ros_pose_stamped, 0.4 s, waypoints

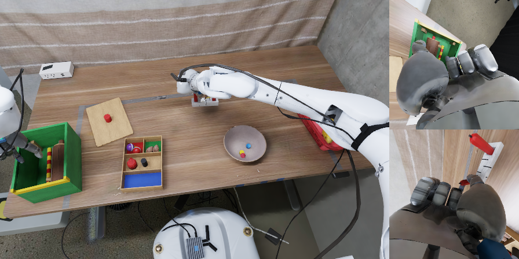R 683 -29 159, 51 -49 -71, -69 -73 1, 11, tips -44 -152 230, -44 -170 230, -20 -142 134, 1 -143 131, 21 -149 124. L 464 526 198, -49 -28 -82, 13 91 -39, 67, tips -73 127 220, -74 208 220, -32 149 122, -11 150 120, 9 156 113. Camera 68 86 850, 53 -10 -84, -18 -98 0
right_pose: {position: {x: 0.6831, y: -0.0294, z: 0.1592}, orientation: {x: 0.860, y: -0.340, z: 0.353, w: 0.145}}
right_gripper: {position: 0.0109}
right_thumb: {thumb_x: -0.0442, thumb_y: -0.1517, thumb_z: 0.2297}
right_index: {index_x: -0.0438, index_y: -0.1699, index_z: 0.2305}
right_middle: {middle_x: -0.0200, middle_y: -0.1425, middle_z: 0.1344}
right_ring: {ring_x: 0.0012, ring_y: -0.1428, ring_z: 0.1311}
right_little: {little_x: 0.0207, little_y: -0.1489, little_z: 0.1237}
left_pose: {position: {x: 0.4639, y: 0.5257, z: 0.1983}, orientation: {x: -0.112, y: -0.949, z: 0.176, w: 0.238}}
left_gripper: {position: 0.0673}
left_thumb: {thumb_x: -0.0731, thumb_y: 0.1275, thumb_z: 0.2203}
left_index: {index_x: -0.0738, index_y: 0.2077, index_z: 0.2202}
left_middle: {middle_x: -0.0317, middle_y: 0.1490, middle_z: 0.1224}
left_ring: {ring_x: -0.0106, ring_y: 0.1504, ring_z: 0.1197}
left_little: {little_x: 0.0092, little_y: 0.1564, little_z: 0.1127}

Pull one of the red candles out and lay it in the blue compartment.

right_pose: {position: {x: 0.6602, y: -0.0192, z: 0.1692}, orientation: {x: 0.874, y: -0.294, z: 0.362, w: 0.135}}
right_gripper: {position: 0.0000}
right_thumb: {thumb_x: -0.0443, thumb_y: -0.1514, thumb_z: 0.2298}
right_index: {index_x: -0.0436, index_y: -0.1694, index_z: 0.2303}
right_ring: {ring_x: 0.0011, ring_y: -0.1429, ring_z: 0.1310}
left_pose: {position: {x: 0.4689, y: 0.4897, z: 0.1964}, orientation: {x: -0.121, y: -0.936, z: 0.229, w: 0.238}}
left_gripper: {position: 0.0614}
left_thumb: {thumb_x: -0.0722, thumb_y: 0.1300, thumb_z: 0.2205}
left_index: {index_x: -0.0734, index_y: 0.2065, index_z: 0.2203}
left_little: {little_x: 0.0091, little_y: 0.1565, little_z: 0.1125}
